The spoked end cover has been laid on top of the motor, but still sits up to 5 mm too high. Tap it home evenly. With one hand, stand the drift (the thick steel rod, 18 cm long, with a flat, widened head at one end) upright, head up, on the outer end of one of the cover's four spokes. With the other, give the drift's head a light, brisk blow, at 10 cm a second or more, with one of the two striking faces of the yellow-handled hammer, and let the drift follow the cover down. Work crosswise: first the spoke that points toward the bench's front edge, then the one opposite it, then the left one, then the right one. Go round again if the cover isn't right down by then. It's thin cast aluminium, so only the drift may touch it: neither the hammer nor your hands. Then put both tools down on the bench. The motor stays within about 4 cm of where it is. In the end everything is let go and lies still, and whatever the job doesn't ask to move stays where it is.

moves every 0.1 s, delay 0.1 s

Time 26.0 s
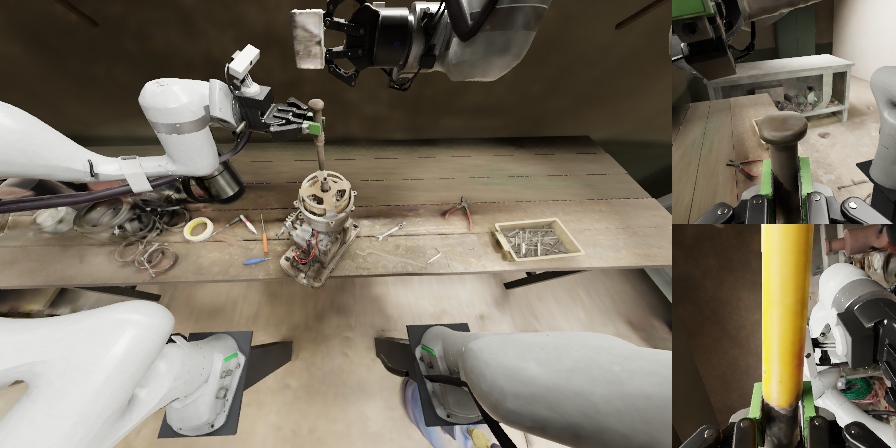C560 R486531362400500501500599486028e578509246 L492563349597504477477501403019e354544271

hold
hold
hold
L501501499
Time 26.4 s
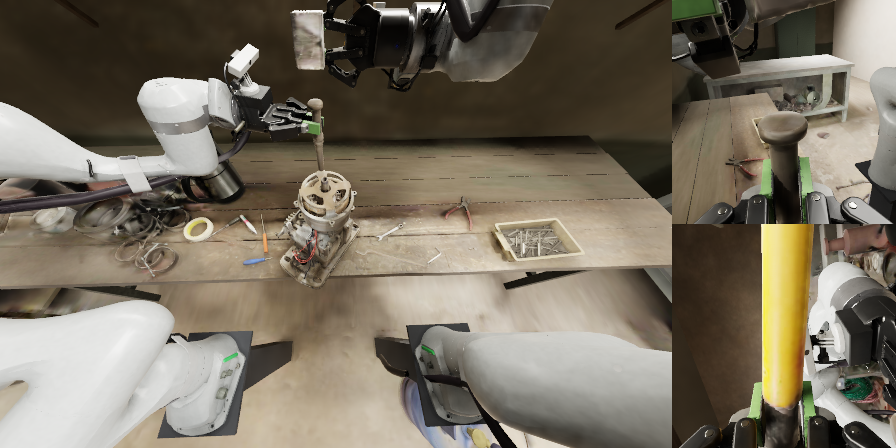C560 R486532361400500502500599486028e578509245 L492563349597504478478500403019e354544271

L501501499
L501502499
L501502499
L501502499
L501502499
R499500500503500500490 L501507499
R499500501507500500490 L500512499
R499500501507500500490 L500515500
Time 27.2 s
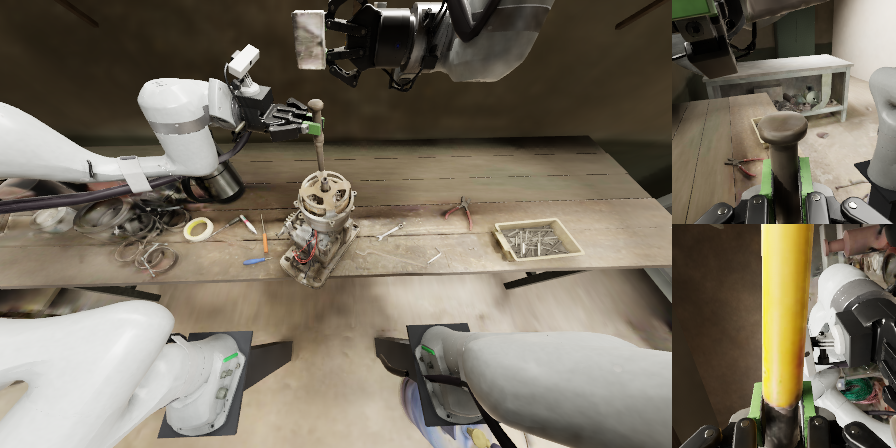C560 R486532361400500502500599487028e578509245 L492564348597504477477500403019e354544271

R499500501505500500490 L500517502
R499515501508500500490 L500513503
R499530501511500499490 L501510503
R499544501514500499490 L501510503
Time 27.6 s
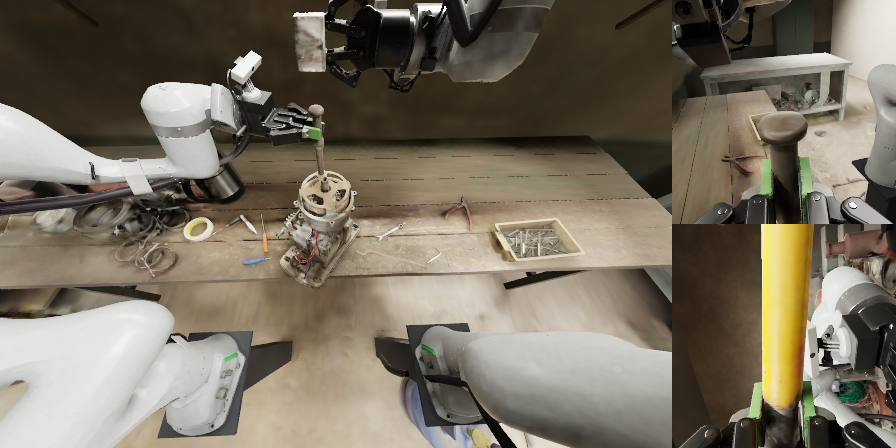C560 R486533361400500502500600492028e578509246 L492566348597505477477499403019e354544271

R499553502515500500490 L501510503
R498555504515500500490 L501510503
R497554505515500501490 L501510503
R496521505507500502490 L501510503
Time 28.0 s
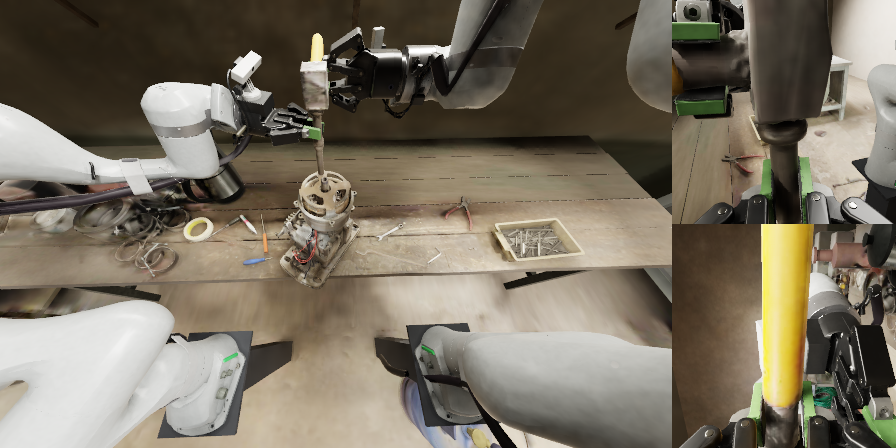C560 R487546361400501502501600506028e578509248 L492566348597505477477499403019e354544271

R496497504500500500490 L501510502
R496483504494500500490 L501509502
R496468504490500500490 L501509502
R496454503487500500490 L501510502
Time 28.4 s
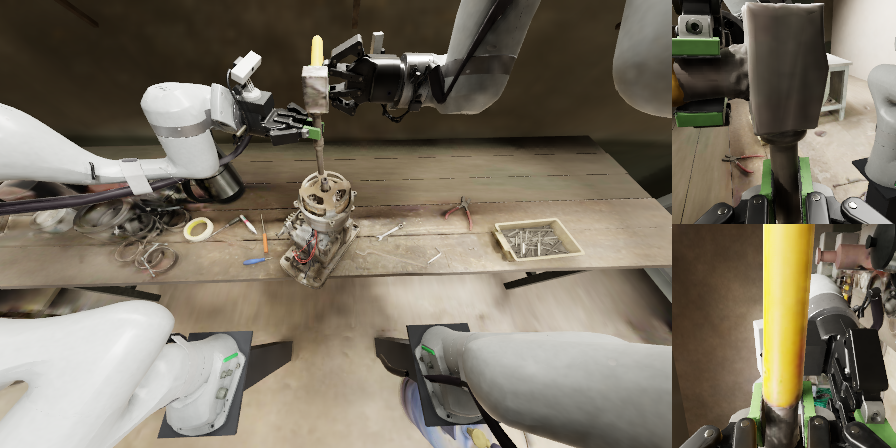C560 R487546361400499502500600505028e578509249 L492566348597505477477499403019e354544271

R496446502486500500490 L501510502
R496451499490500499490 L500495501
R496461498495500499490 L500480501
R496476499 L499477501
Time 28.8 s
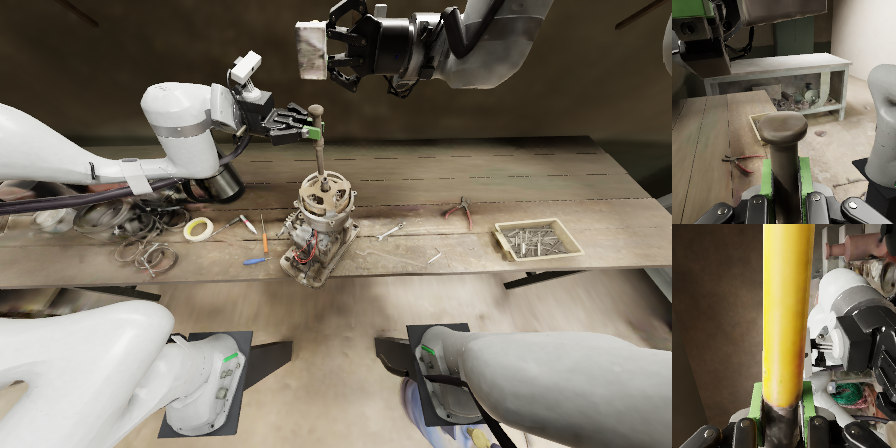C560 R487533361400500502499600494028e579509245 L492566348597505477477499403019e354544271

R489482491 L492471490
R482482482 L484468480
R479483479 L481471476
R474486470 L477480467
